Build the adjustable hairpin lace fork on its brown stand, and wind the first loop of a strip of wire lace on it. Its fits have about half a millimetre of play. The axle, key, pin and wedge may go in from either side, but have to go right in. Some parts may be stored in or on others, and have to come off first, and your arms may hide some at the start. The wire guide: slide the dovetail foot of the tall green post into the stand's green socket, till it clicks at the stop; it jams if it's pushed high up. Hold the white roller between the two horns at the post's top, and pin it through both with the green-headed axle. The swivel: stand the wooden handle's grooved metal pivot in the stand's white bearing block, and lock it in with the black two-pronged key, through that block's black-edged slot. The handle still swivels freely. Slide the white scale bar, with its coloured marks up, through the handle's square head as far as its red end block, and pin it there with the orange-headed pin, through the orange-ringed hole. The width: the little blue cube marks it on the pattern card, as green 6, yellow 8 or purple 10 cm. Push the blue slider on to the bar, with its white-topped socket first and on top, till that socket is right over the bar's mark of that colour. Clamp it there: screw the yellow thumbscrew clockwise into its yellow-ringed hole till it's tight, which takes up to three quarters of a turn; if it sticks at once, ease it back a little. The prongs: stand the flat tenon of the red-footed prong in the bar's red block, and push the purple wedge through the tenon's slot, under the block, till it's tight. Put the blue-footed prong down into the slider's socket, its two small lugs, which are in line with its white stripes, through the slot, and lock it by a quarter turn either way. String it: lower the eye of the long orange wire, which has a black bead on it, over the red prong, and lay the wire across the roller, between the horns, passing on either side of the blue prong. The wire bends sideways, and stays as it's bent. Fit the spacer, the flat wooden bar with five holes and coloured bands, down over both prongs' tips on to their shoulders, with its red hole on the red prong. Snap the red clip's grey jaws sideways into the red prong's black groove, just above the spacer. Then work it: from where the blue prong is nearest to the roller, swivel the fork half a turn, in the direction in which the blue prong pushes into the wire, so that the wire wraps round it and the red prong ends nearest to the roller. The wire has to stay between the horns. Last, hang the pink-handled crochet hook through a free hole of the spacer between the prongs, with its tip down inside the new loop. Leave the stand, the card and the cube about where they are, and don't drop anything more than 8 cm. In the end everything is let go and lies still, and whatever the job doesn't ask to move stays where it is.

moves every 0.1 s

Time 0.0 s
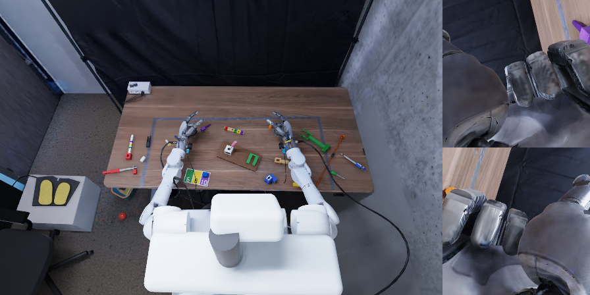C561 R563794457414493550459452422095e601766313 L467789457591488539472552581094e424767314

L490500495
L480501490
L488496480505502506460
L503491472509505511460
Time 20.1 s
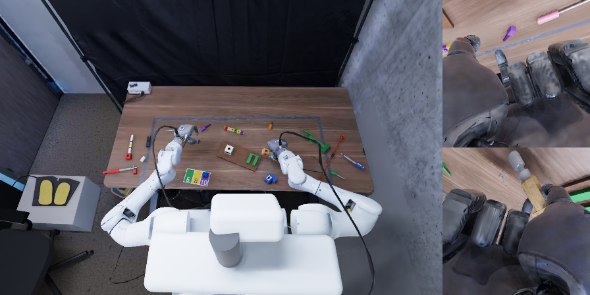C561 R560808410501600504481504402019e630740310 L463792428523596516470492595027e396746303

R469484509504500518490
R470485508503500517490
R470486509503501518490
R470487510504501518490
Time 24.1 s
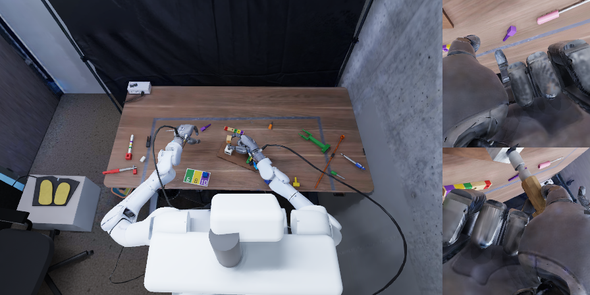C561 R506800424416551521475499403019e601768303 L463792428523596516470492595027e396746303

hold
hold
R500502500499499500490
R500503500
R501504501
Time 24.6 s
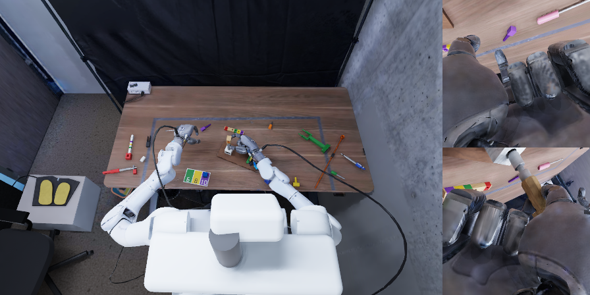C561 R506801424416551520475498403019e601768304 L463792428523596516470492595027e396746303

R500505500
R500505500
R500505500
R500506500
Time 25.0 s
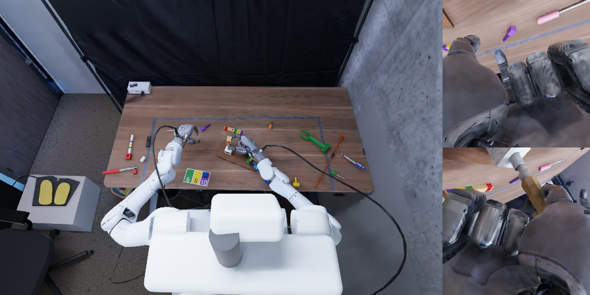C561 R506802424416551520475498403019e601768304 L463792428523596516470492595027e396746303

R500507500499500499490
R500504500
R500502500
hold
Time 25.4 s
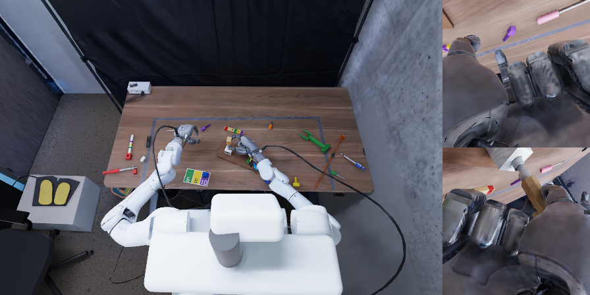C561 R506803424417551520475498403019e601768304 L463792428523596516470492595027e396746303

hold
R500504499
R500506499
R500508500
R500509500
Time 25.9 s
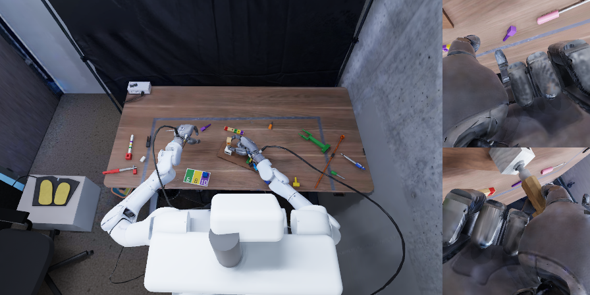C561 R506805424417552520475497403019e600768304 L463792428523596516470492595027e396746303

R500508500
R500507500
R500507500
R500506500
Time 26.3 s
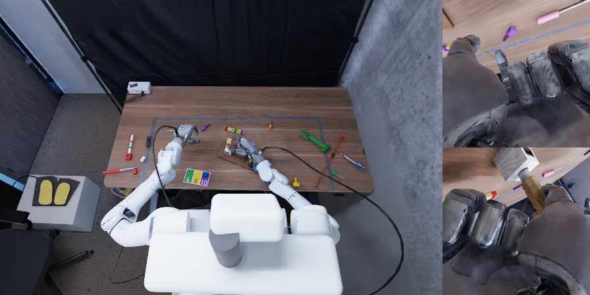C561 R506808424417552520475497403019e600769305 L463792428523596516470492595027e396746303

R500507500
R500507500
R500506500
R500506500
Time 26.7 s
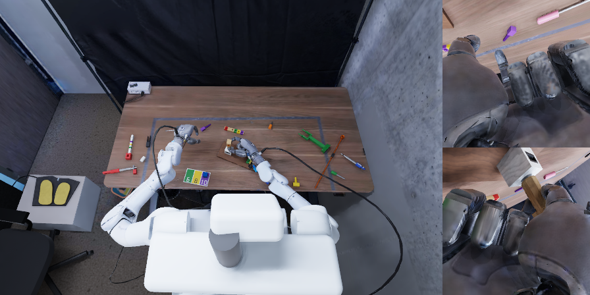C561 R506810424417552520475497403019e599769305 L463792428523596516470492595027e396746303

R500507500
R500507500
R500506499
R501506498
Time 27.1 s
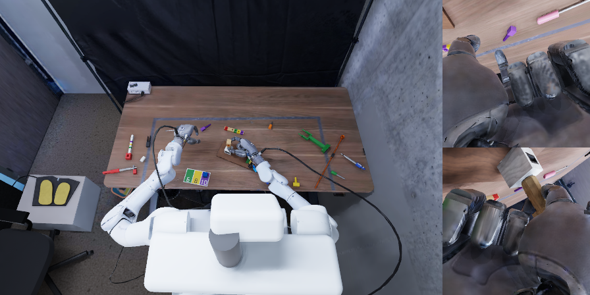C561 R505811424416551520475498403019e598769305 L463792428523596516470492595027e396746303

R501506498
R501506498
R501506498
R501506498
R501506498
R501506499
R501503498499500499520 L497489499
R501500498499500499520 L493478497
R511500496499499499514 L479477499501492500511
R522497495 L468484500501485500511
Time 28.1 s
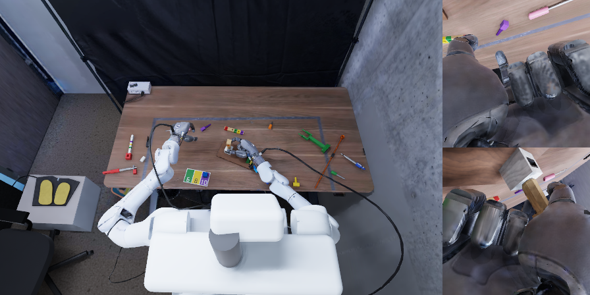C561 R508811423417552519476497403033e600768304 L457785428522596518462491592034e395744302

R519498498 L480494498500490499506
R520491499 L484500499500493499500
R525482499 L477503500500490499500
R530480501 L475503501500489499500
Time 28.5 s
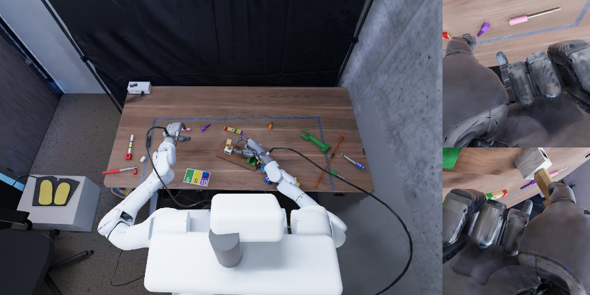C561 R517808422417552519476497403033e607765302 L448785428521595521450492586036e395745300

R529479502 L477504501500489498500
R530478502 L475505502501488498500
R531478504 L475506502501489499500
R531479504 L475508501500489499500
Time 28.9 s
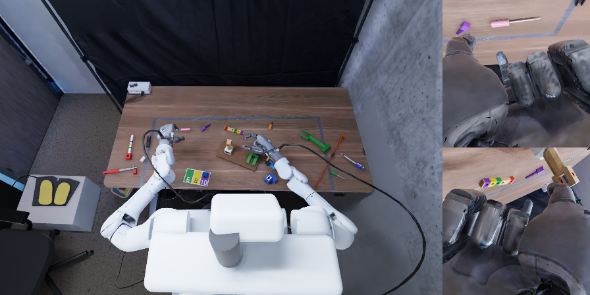C561 R528800423417552519476497403033e614760300 L438786429519595526437492577037e397748298

R532480503 L474508502500488499500
R533482504 L476508502501488499500
R534485504 L477509502501488498500
R536488504 L475509503501488498500
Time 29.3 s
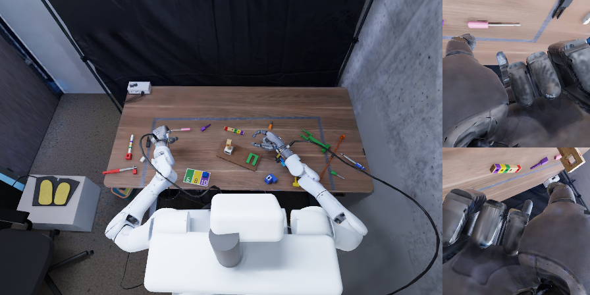C561 R541794424416552519477497403033e620755298 L428789429515594530424492565037e400752298

R535492504 L476509503500489498500
R522495503 L473510503500487498500
R508498501 L469511504501485499500e520519504
L480509504501490499500e518517502
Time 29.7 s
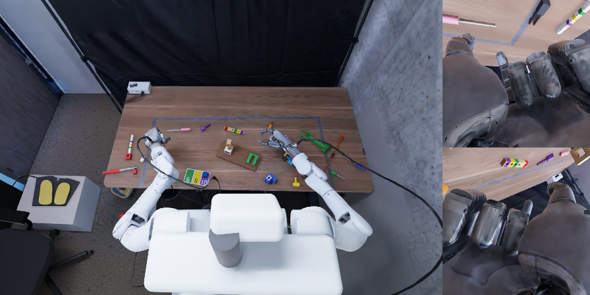C561 R548793425417552519476497403033e623752298 L416793430510594533414492550037e405757299

L482512503500490497500
L472513503501486498500
L477508503501489499500
L480510504501489498500
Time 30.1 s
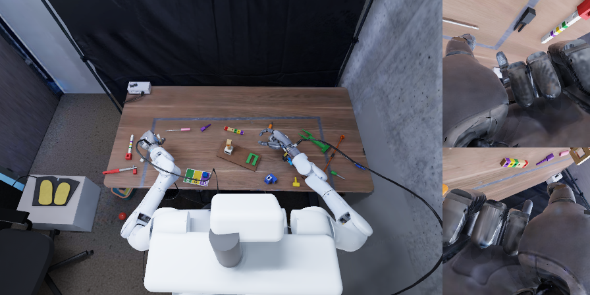C561 R548793425417552519476497403033e623752297 L408797431508593535408493538037e410761301

L473511505501486498500e526516511
L479510503501489498500e525515508
L482513503501489497500
L475517504501486498500
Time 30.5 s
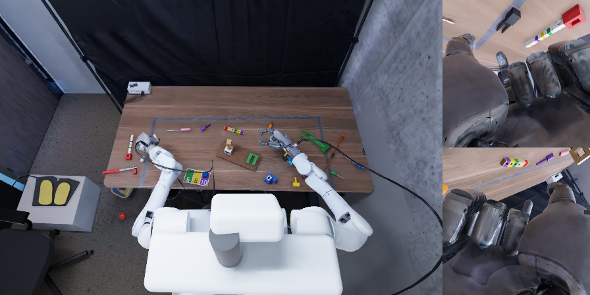C561 R548792425417552519476497403033e623752297 L399801432503593537403494523037e418766304

L480511504500489498500
L485510504501491498500
L482510505501490499500e530510513
L483514503500490498500e533510514
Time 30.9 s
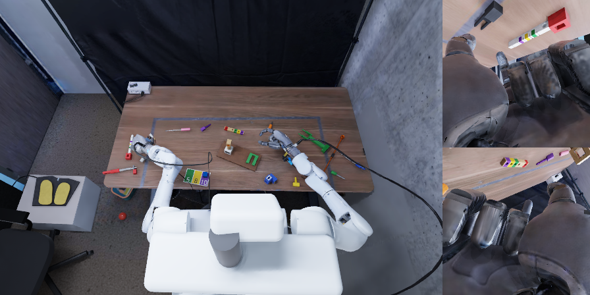C561 R548792425417552519476497403033e623752297 L388806432497593538400494505037e428769309

L494513503501493496500
L497512503501495497500
L495510503500496499500
L496510503500497499500
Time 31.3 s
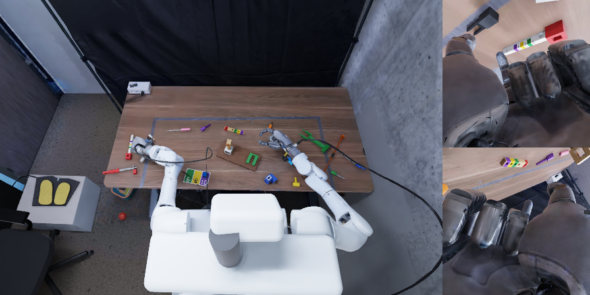C561 R548792425417552519476497403033e623752297 L386811433496592538400497498037e435771312

L497507504e519503506
L497506503501498499500e520503506
L500510501500497498500
L500509502500497499500
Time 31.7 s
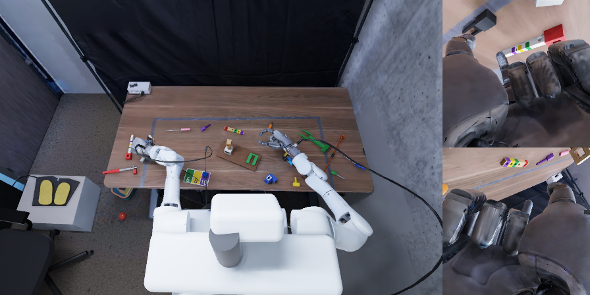C561 R548792425417552519476497403033e623752297 L385813433496592538400497496037e440772314

L498505503
L500503503
Le508500503
Le507500503
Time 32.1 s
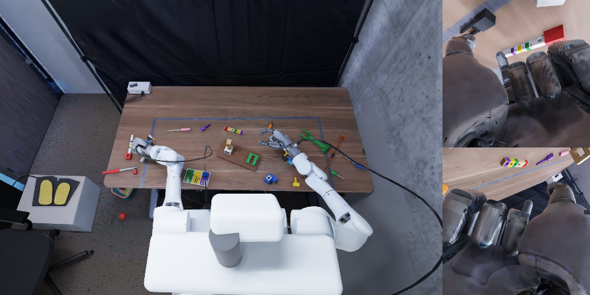C561 R548792425417552519476497403033e623752297 L384814434494592538400496494037e442772315

L502501501
hold
hold
hold
